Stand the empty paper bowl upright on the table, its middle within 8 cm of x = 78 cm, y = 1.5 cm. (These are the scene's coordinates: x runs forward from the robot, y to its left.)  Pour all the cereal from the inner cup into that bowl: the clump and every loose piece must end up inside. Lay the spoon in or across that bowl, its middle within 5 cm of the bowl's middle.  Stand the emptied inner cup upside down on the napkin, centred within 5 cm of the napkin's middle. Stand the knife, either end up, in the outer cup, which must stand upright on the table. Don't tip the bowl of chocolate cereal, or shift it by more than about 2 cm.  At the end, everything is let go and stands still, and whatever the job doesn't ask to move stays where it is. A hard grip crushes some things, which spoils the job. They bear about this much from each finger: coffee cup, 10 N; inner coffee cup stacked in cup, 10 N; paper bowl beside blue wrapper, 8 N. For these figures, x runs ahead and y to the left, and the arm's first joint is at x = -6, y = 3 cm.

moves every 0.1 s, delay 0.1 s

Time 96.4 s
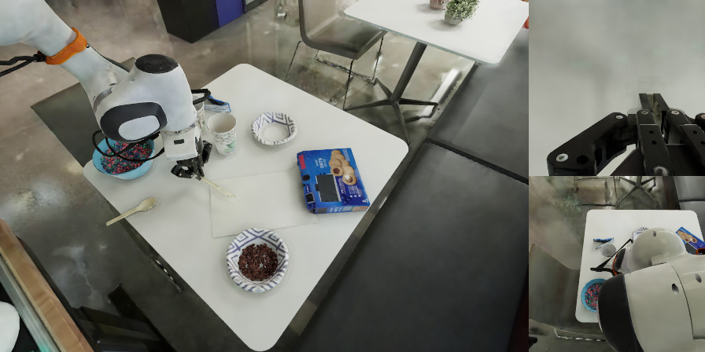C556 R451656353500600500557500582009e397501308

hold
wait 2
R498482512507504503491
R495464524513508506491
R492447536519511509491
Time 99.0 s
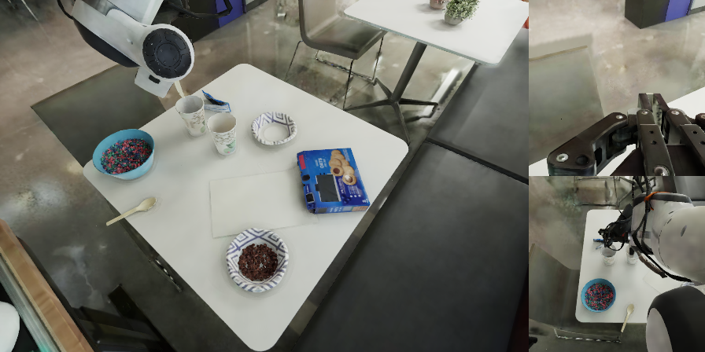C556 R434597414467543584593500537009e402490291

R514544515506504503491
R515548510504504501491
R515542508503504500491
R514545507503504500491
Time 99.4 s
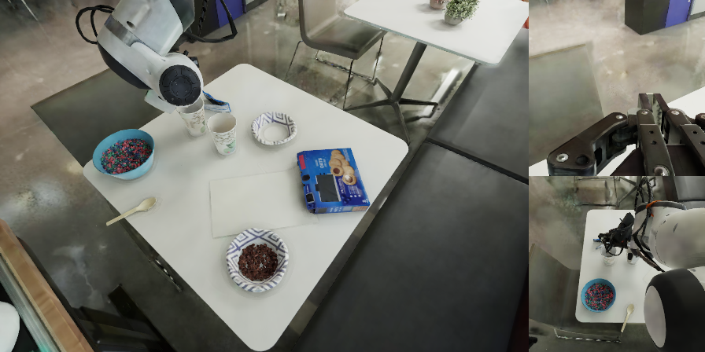C556 R434609415466540585593501536009e408496296

R513544507503504500491
R513543507503504500491
R513533507503504500491
R514530507503504500491
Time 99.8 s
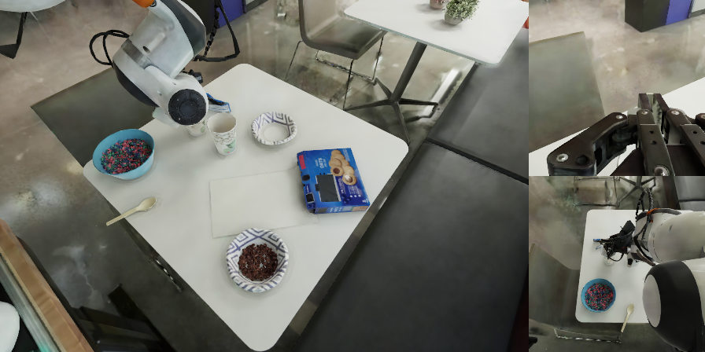C556 R434619414466539585593502537009e411501299

R514526507503504499491
R513525507503504499491
R512524506502504499491
R512523506502504500491
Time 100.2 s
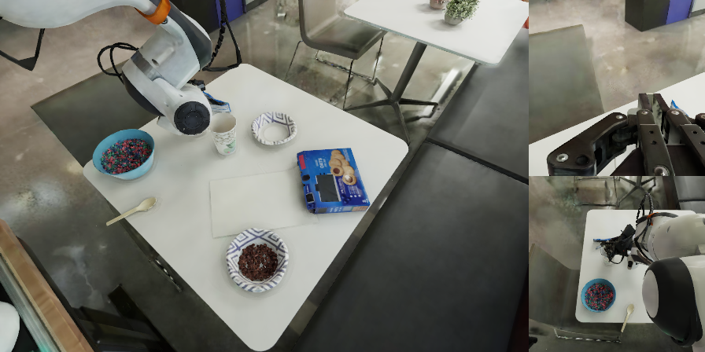C556 R435624414466539585593501537009e413505301

R512521506502504500491
R513520506502504499491
R513520505503504499491
R512520505503504499491
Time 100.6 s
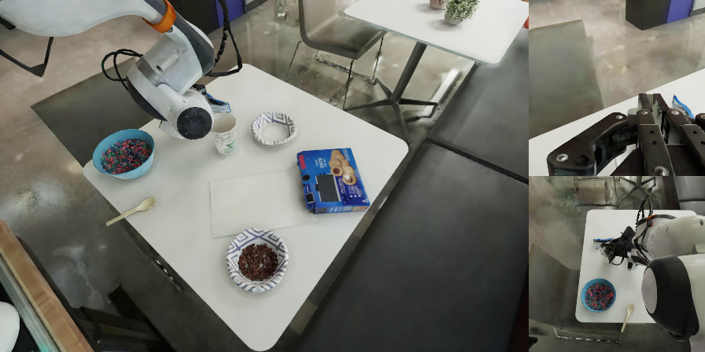C556 R435627414466539585593501537009e415507302

R512517505502504500491
R512515505502504500491
R512512505502504499491
R511511505502504499491
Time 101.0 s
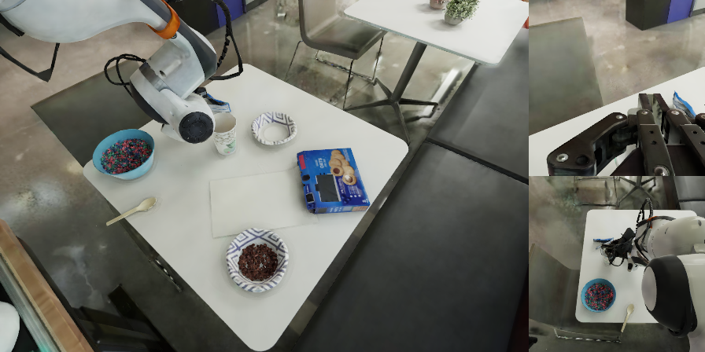C556 R435628414465539585593501537009e415508303

R511510505502504499491
R511511505502504499491
R511511505502504499491
R511511504502504500491
R511511504502504500491
R511511504502505500491
R511511504502505500491
R511511504502504499491
R510511504501504499491
R510511504501504499491
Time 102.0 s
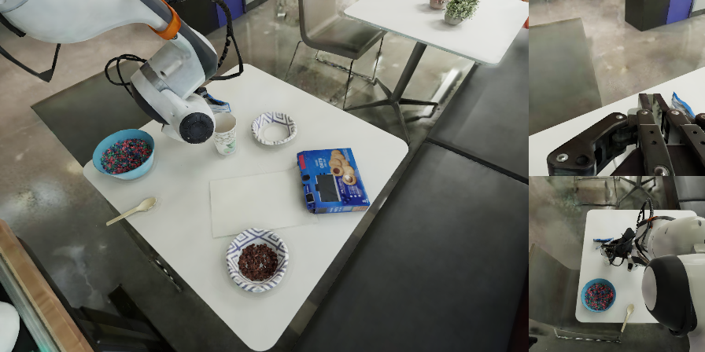C556 R436628415466538586593501537009e416509303

R510511504501504499491
R510511504501504499491
R510511504501504499491
R509511504501504499491
R508509503
R505506502
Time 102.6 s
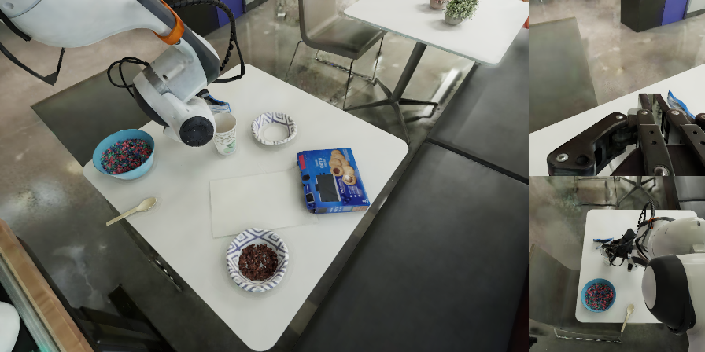C556 R437630415468537587594500534009e416510303

R503502502
R501500502
R501499502
R500501502
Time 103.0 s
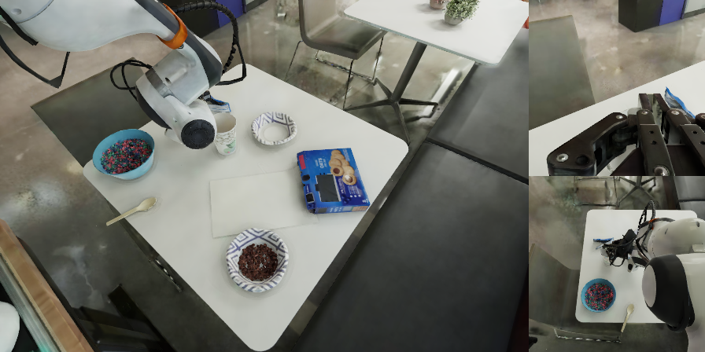C556 R438631415469537587594500534009e417511304

R500502501
R500502501500501500517
R500502501500501500517
R500502501500501500516
R500501502500500500508
